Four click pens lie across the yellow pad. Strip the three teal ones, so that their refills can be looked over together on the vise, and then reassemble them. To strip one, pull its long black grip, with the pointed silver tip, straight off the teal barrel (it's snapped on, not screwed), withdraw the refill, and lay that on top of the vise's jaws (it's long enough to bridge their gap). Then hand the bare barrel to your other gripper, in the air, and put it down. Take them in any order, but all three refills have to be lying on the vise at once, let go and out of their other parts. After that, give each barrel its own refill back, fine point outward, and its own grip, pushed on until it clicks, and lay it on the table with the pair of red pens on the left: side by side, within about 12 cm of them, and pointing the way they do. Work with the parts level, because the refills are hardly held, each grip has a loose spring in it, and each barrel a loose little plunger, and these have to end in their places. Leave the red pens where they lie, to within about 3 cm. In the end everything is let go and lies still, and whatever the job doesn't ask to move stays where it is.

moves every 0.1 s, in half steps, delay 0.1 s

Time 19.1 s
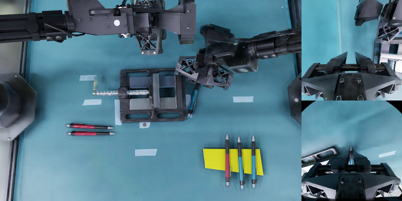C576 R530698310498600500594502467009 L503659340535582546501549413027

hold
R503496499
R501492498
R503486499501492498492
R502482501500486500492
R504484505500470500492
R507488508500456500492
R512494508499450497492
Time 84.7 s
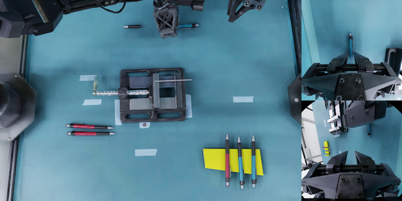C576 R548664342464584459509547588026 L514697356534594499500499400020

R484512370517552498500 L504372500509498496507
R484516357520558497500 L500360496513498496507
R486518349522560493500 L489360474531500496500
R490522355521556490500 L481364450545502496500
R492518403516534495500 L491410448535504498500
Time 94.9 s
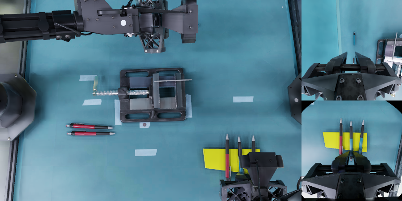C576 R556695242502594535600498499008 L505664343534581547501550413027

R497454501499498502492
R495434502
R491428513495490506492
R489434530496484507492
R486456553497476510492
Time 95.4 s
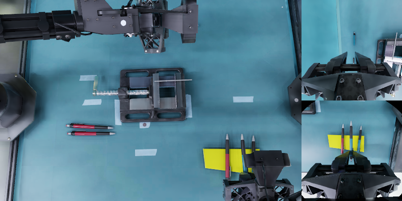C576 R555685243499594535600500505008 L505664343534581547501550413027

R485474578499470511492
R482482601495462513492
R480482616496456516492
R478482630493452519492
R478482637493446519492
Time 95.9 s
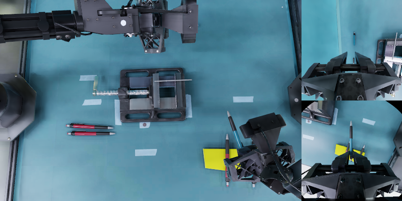C576 R552680264480594528593509535008 L505664343534581547501550413027

R477484641490446520492
R479486640490446520492
R481486637486448518492
R489492591489470512492
R488494579488476510492
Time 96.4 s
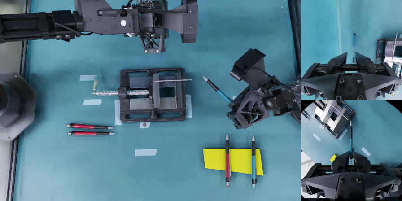C576 R547676293461592509570523567008 L505664343534581547501550413027

R492498554492478507492
R489494578489478508492
R490494562489482508492
R482488587484474510492
R472482611481460510492
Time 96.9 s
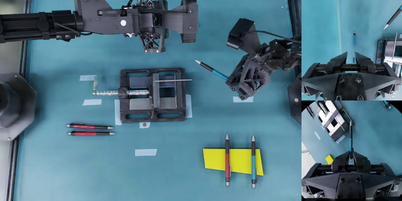C576 R547676304458591495552529581008 L505664343534581547501550413027

R469478637477456513492
R472478636477458510492
R471478625478458509492
R473482610481462506492
R473484596486464506492
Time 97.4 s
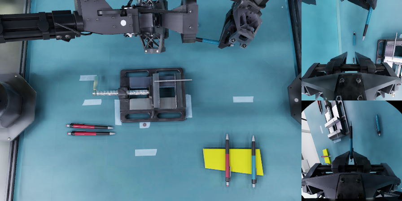C576 R542672333462585464516545588008 L505664343534581547501550413027

R460486576490472506492
R450488562491478504492
R440490541495486504492
R437490526498490504492
R447492511500496504492
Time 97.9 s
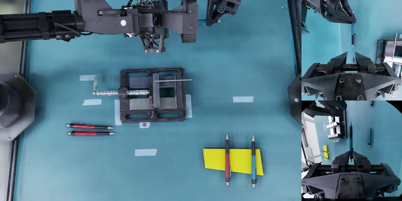C576 R534671344467582453502551586008 L505664343534581547501550413027

R455490504
R471490503
R481490506
R488490505
R489490503
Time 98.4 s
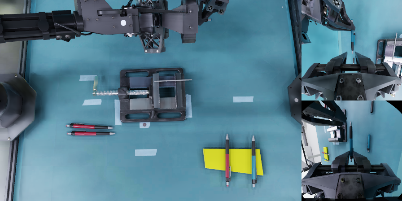C576 R528671345468582452501551586008 L505664343534581547501550413027

R490490502
R489490503
R490490502
R495494502
R496496503
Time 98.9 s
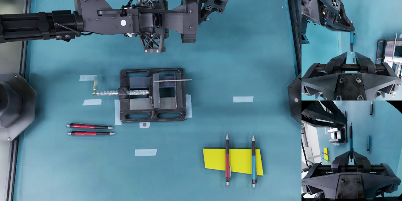C576 R527670345466581452501551586008 L505664343534581547501550413027

hold
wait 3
L504508502
L508516506
L513528514
L517542520
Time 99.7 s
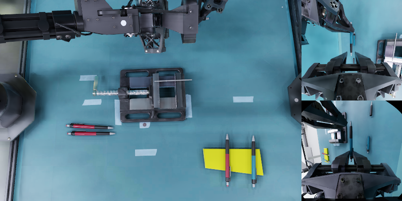C576 R527670345466581452500551586008 L506665343535581547500550413027

L515540523
L512534524
L506524519
L503516513
L502510510
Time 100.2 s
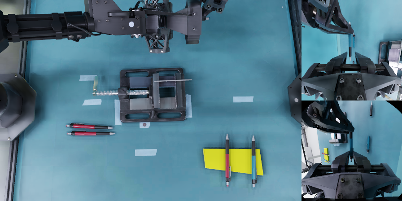C576 R527670345466581452500551586008 L508670346535581547500550413027

L500510509
L500510509
L500508509
L500508509
L500504504
L500502500500500500473
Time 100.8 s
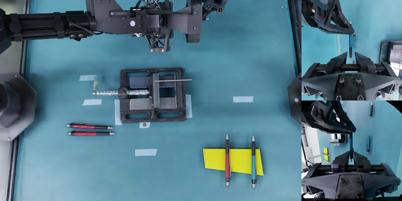C576 R527670345466581452500551586008 L508671347534581547500550413027

L499500502499500502473
L498502499499500502487
L498502499499500502492
L501502498500500500492
L500502500500500500493
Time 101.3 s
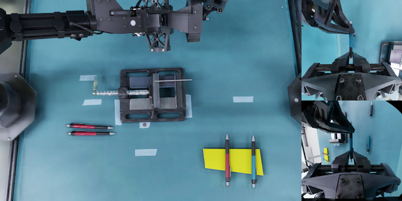C576 R527670345466581452500551586008 L508671347534581547501550413008

L487500500
L476504499
L471502499
L471500499
R505500503 L470498500
R507502504 L468500501
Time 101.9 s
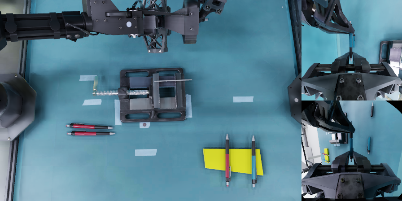C576 R526670344466581452500551586008 L507671346536581547500550413008

R510502507 L471502503
R510502507 L476502503
R513502509 L477502506
R508502506 L481500506
L485498499
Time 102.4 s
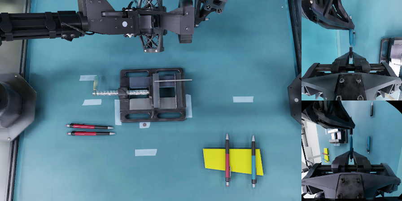C576 R527670345466581452501551586008 L504671347534581547500550413008

L488496498
L479494496
L471496496
L468496497
L477494497
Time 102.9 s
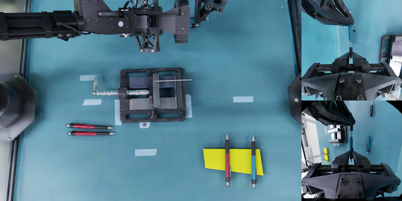C576 R527670345466581452500551586008 L501671347534582547500550413008

L479494498
L479494496
L479492498
L476494499
L479492498
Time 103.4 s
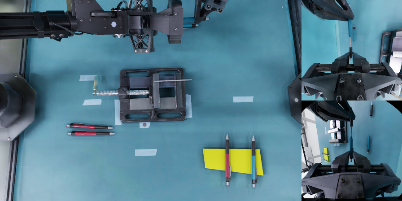C576 R527670345466581452500551586008 L497672347534582547500550413008

L485494499
L489492499
L492494498
L493494496
L493494496
L494494499
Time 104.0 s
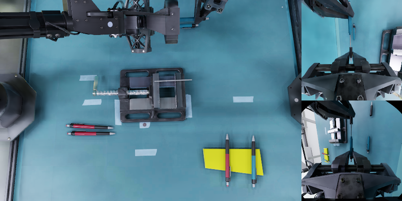C576 R527670345466581452500551586008 L496671346534582547500550413008

L494496499
hold
hold
hold
hold
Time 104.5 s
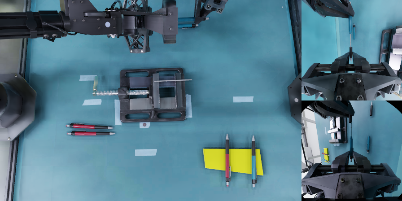C576 R527670345466581452500551586008 L495671346534581547501550413008

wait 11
L496504503
L494506503
L486504502
L479500501
L463498501
L453500500
L447508502495500502493
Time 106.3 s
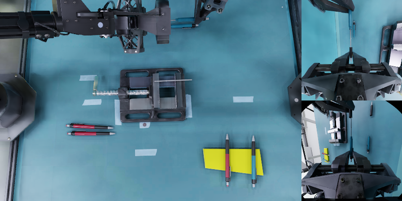C576 R527670345466581452500551586008 L489671346534581547501550413008

L448514500493500501493
L457540500477500501493
L471562499463502501493
L479580501453500500493
L482596500445496501493
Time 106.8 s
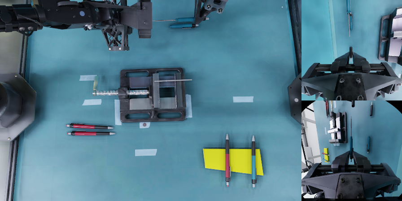C576 R527670345466581452500551586008 L481677347535588531499534406008

L485602494444496500493
L493596496447494497493
L500574496461494498493
L504558497474496498493
L506538497487500500493
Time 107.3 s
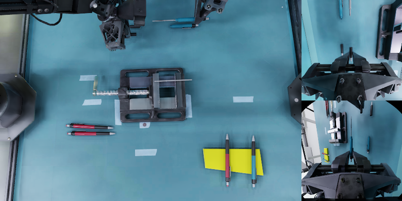C576 R527670345466581452500551586008 L478695347535594502501502400008

L506528497493500501493
L505518498
L506512501
L506510501
L504512500
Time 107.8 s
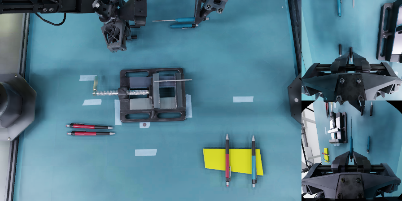C576 R527670345466581452500551586008 L478697346535594500501500400008

L506510501500502500514
L504506500500502500513
L503504499500502500509
L499504497
hold
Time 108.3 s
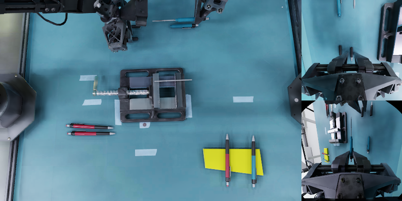C576 R527670345466581452500551586008 L479697347535594500500500400020

L499504497
L498492499
L498480499
L498446499
L502412501
L505384503
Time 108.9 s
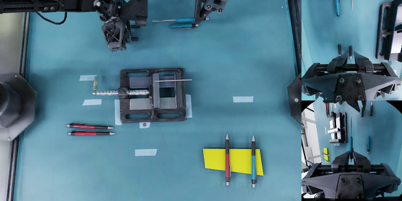C576 R527670345466581452500551586008 L478693346533594498500498400020

L505376503
L518374500513498497500
L533372497524498497500
L556388484539502498500
L573404477551506497500
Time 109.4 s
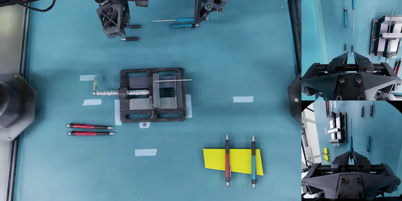C576 R527670345466581452500551586008 L482670347532594510503509400020

L582436477555506497500
L585458479558506496500
L574480491551504497500
L564496499541504499500
L543498504526504498500
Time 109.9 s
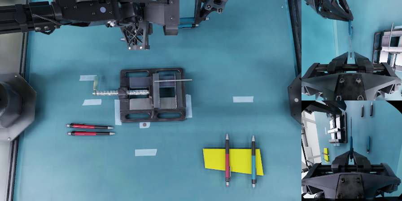C576 R527670345466581452500551586008 L497664342533585542501544410020

L525500508513502497500
L512494506506500497500
L508490502
L508488502
L507488499
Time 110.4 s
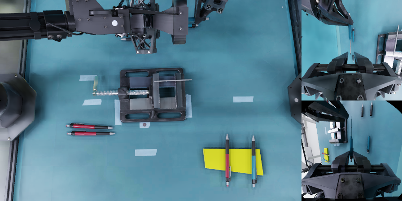C576 R527670345466581452500551586008 L500666343533583546499549413020

L507488499
L506490501
L503490499
L504492497
L501494498
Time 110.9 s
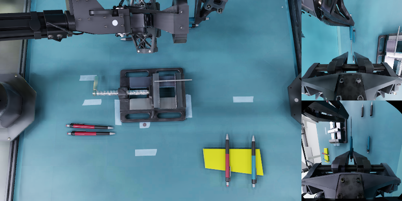C576 R527670345466581452500551586008 L500665344533582547501549413020

L502494496
L501496498
L500496500
L500494500
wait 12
L504510505
L511516506
L515532515500500500500
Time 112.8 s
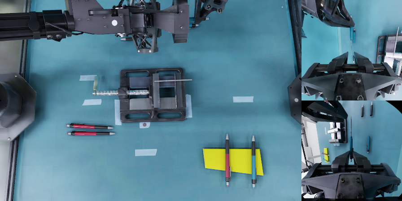C576 R527670345466581452500551586008 L501664343535581547501550413020

L519548519
L514552521
L510544523
L502532522
L497524519
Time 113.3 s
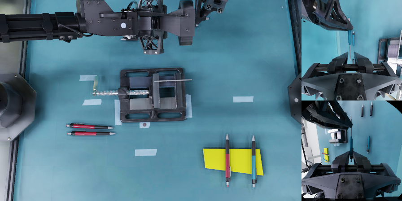C576 R527670345466581452500551586008 L505670345536581547500550413020

L496516512
L496516512
L494516512
L496516512
L495514509
L496508507
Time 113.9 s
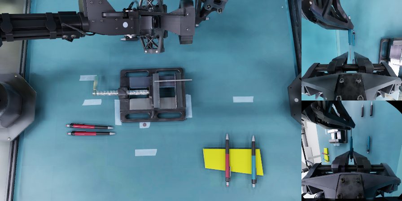C576 R527670345466581452500551586008 L505672346535581547500550413020

L498504504499498497480
L500502500498500499480
L497502501500500500493
L496504498
L496502498
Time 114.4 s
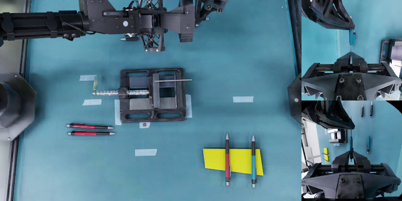C576 R527670345466581452500551586008 L505671347535581547502550413000

L496504498
L492504498
L488504498
L474504498
L463504497
L456502498
L452502498
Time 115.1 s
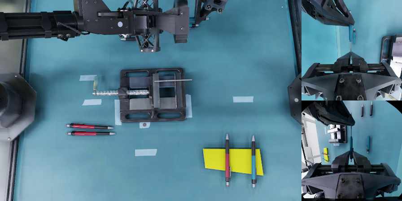C576 R527670345466581453500550586008 L501672347535581547501550413000

L449500498
L449500498
L457500500
L467492499
L486492484495498497500
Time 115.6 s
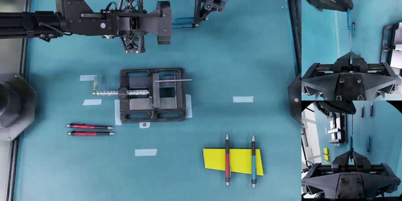C576 R527670345466581452500551586008 L491673347534582547500550413000

L499494468490498497500
L512496446483500498500
L524498423479502498500
L532494415477504497500
L536490413475502496500
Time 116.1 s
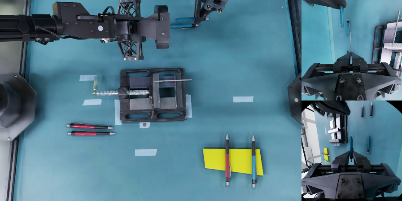C576 R527670345466581452500551586008 L491675339533586538502540408000

L536494413475502496500
L535496410474502498500
L530498432480504499500
L529502432480502499500
L531504426479502498500
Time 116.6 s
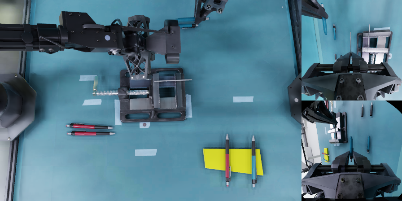C576 R527670345466581452500551586008 L497674322534592521503522402000

L533504418476502499500
L528502429480504499500
L524506440485502499500
L521508450488502498500
L520510452488504498500
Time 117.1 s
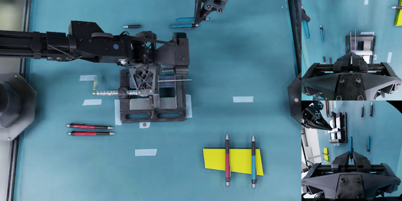C576 R527670345466581452500551586008 L501677309533594509503508400000

L519508458489502499500
L518506464492502498500
L517504471493502496500
L514502473495504497500
L514504478495502497500
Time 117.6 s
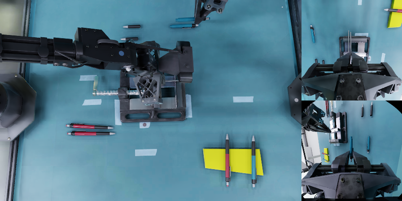C576 R527670345466581452500551586008 L503679304533594503503502400000

L512506477
L514508478496504498500
L513504480
L510500485
L511496488
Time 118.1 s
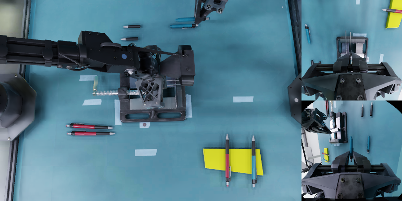C576 R527670345466581452500551586008 L503681302533594501503500400000

L509496487
L508496488
L510496489
L506498492
L505498494
L502498496
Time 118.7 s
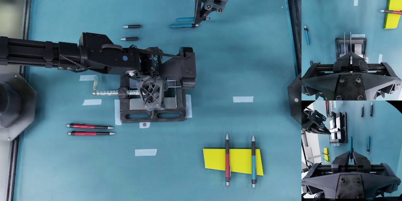C576 R527670345466581452500551586008 L504680300534594500502500400000

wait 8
L497500501
hold
L498508504
L497516501
L501528503
L501540503
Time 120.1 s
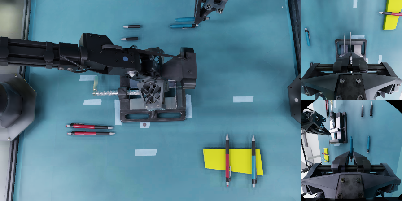C576 R527670345466581452500551586008 L506681300536593501501500400000

L500538500
L499534502
L497524501
L496516500
L495508502
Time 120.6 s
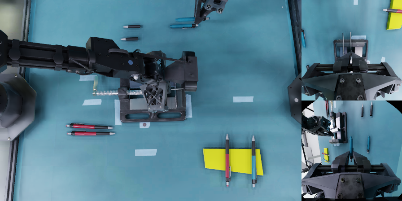C576 R527670345466581452500551586008 L507686300535594501502500400000

L496506500
L495508502
L496508500
L496506500
L496506500
L496504503
L496504500
L497502501500502500518
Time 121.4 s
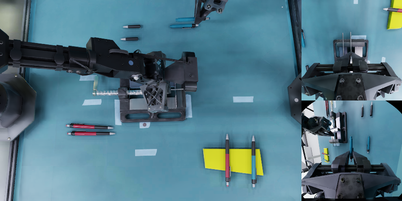C576 R527670345466581452500551586008 L506687300534594500502500400000

L497502501500500500518
L501498503498500499512
hold
hold
hold
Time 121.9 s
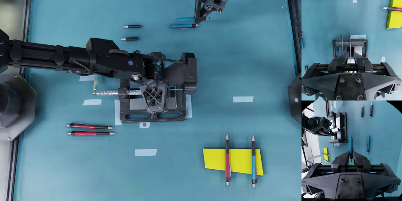C576 R527670345466581452500551586008 L506687300534594499501499400017

hold
L500484504
L499466502
L504434518507500499510
L514402534512498495510
L525392569524498492505
